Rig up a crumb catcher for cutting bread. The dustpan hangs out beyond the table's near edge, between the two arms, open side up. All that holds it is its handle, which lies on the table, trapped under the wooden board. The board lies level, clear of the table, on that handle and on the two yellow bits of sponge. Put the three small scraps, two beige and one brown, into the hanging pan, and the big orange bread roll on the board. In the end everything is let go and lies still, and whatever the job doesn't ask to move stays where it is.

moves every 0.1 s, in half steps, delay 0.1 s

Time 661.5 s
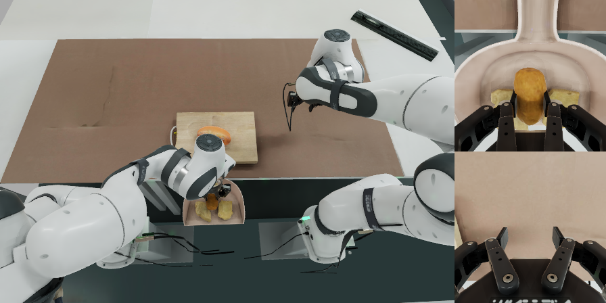C564 R577705392501600500600499502069e607595284 L490733308500598482600500502037e414606253

L507494496
L502496501
L499496504
L495498505
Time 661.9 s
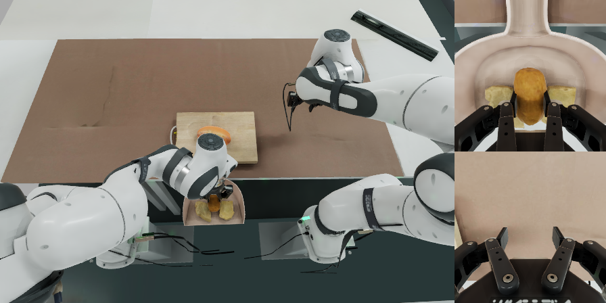C564 R577705392501600500600499502069e607595284 L492732307501598480600499501037e414605256

L495498505
L495498505
L495498505
L495498505
L495498505
L495498504
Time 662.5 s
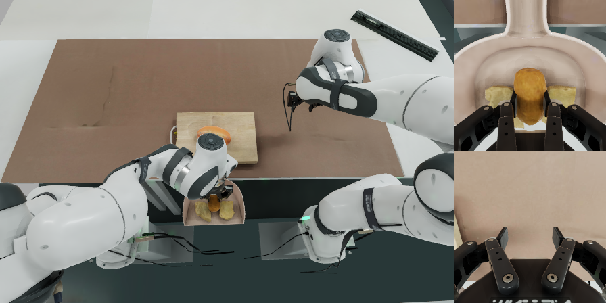C564 R577705392501600500600499502069e607595284 L492732307501598480600499501037e414605256

L496498501
hold
hold
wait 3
L498500499502500499522
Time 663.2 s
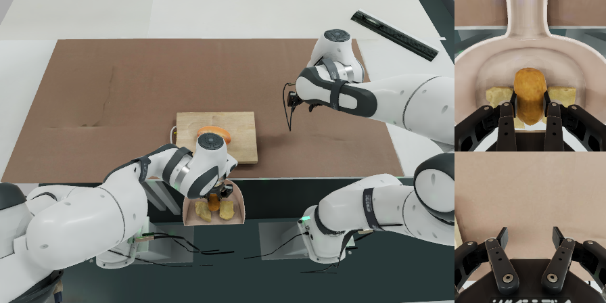C564 R577705392501600500600499502069e607595284 L492732308501598480600499501037e414605256

L498498499502500499522
L498500499500500500522
L498500499500500500515
L498478499
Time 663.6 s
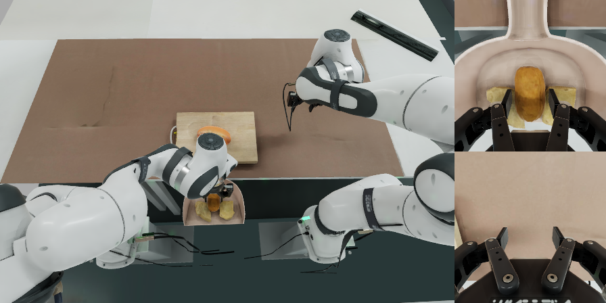C564 R577705392501600500600499502069e607595284 L492732308501598481600500501057e413606255

L498456501
L499424511506500500500
L500402523513500501500
L495394555523500500500
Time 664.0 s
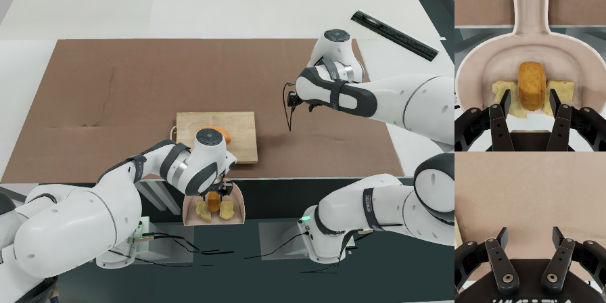C564 R577705392501600500600499502069e607595284 L491725308501598480600500501059e411607252

L490396584529498500500
L486416591529498500500
L485434587523496502500
L488458570515498502500
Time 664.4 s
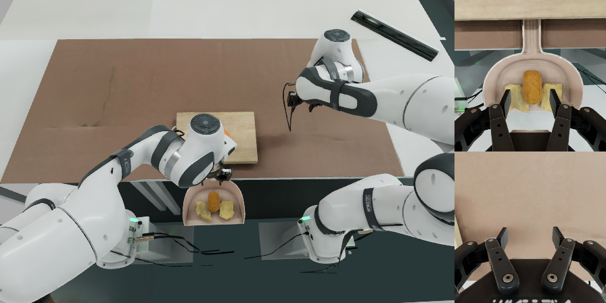C564 R577705392501600500600499502069e607595284 L490710319501600494600499500059e406611244

L491472558509498504500
L496484545
L498490536
L499496527
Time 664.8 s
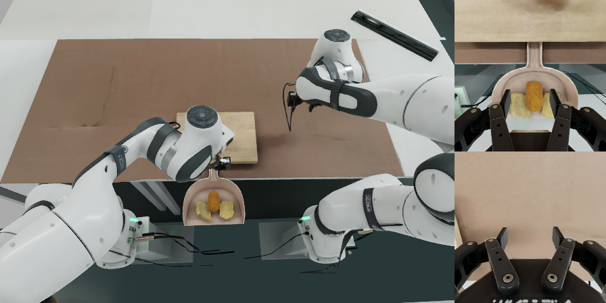C564 R577705392501600500600499502069e607595284 L488705326501600500600499501059e407612242

L500500521
L500502516
L500502515
L500504515
L501504512
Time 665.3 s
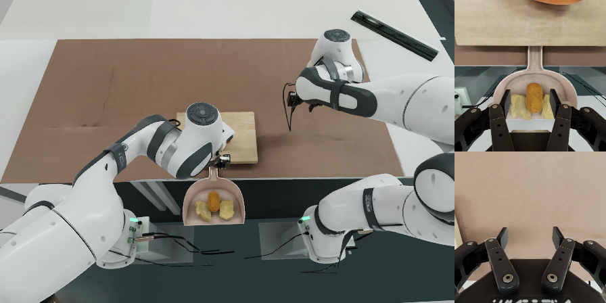C564 R577705392501600500600499502069e607595284 L488704327501600501600499502059e408612242

L502504508
L505506503
L506506498
L507506496
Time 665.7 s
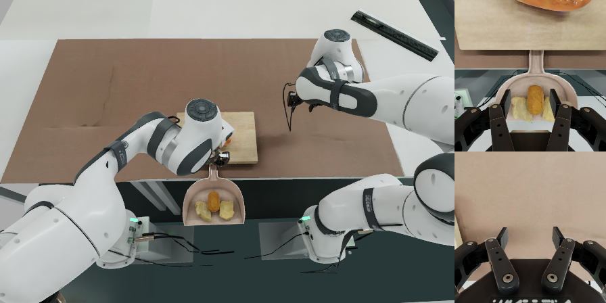C564 R577705392501600500600499502069e607595284 L488704329500600500600500501059e409612243

L505506496
L504504499
hold
hold
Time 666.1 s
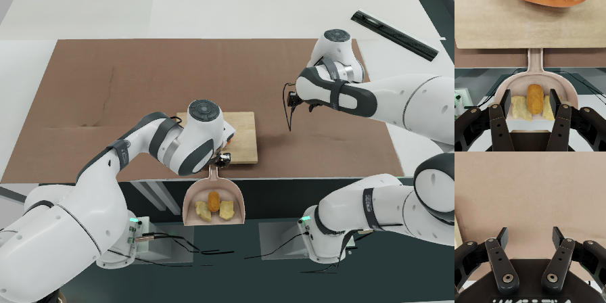C564 R577705392501600500600499502069e607595284 L488704328500600499600500501059e409611244

hold
hold
hold
hold
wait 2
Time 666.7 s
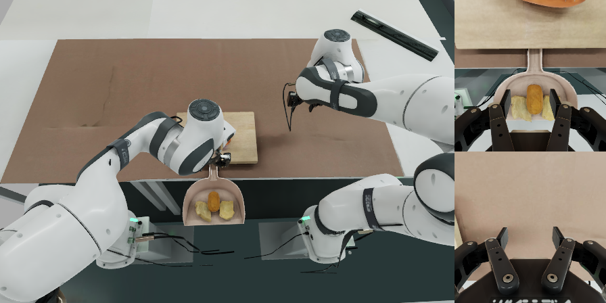C564 R577705392501600500600499502069e607595284 L488704328500600499600500500059e409611244

hold
hold
hold
hold
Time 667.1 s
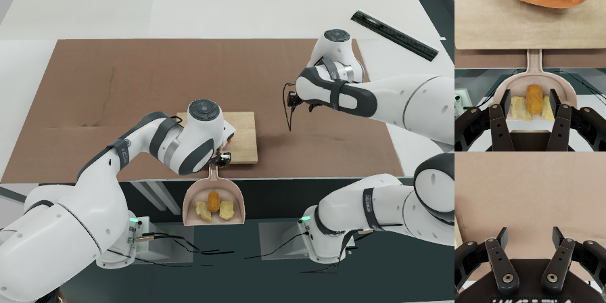C564 R577705392501600500600499502069e607595284 L489704329500600499600500501059e409611244

hold
hold
hold
hold
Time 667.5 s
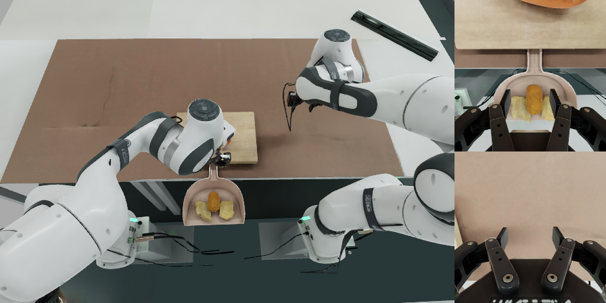C564 R577705392501600500600499502069e607595284 L489704329500600499600500501059e409611244

done
